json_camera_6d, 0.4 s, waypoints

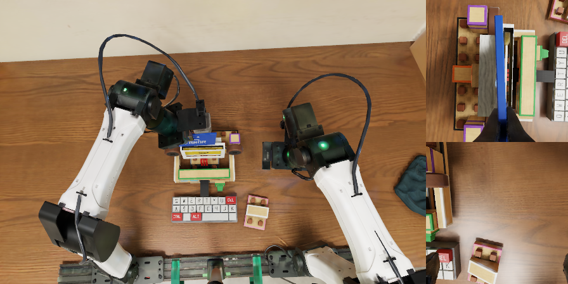R 183 43 748, -8 12 99, 100 4 8, 91. L -62 -13 736, 46 29 84, 8 93 -37, 5. Camera 911, -1 -35 -94
{"right": {"position": [0.183, 0.043, 0.748], "rotation": [0.033, -0.992, 0.125, 0.996, 0.043, 0.078], "gripper": 0.091}, "left": {"position": [-0.062, -0.013, 0.736], "rotation": [0.882, -0.240, -0.406, 0.081, 0.926, -0.370], "gripper": 0.005}}

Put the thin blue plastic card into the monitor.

{"right": {"position": [0.189, 0.049, 0.759], "rotation": [0.050, -0.985, 0.165, 0.998, 0.056, 0.032], "gripper": 0.092}, "left": {"position": [-0.047, -0.010, 0.724], "rotation": [0.855, -0.200, -0.479, 0.019, 0.934, -0.356], "gripper": 0.000}}
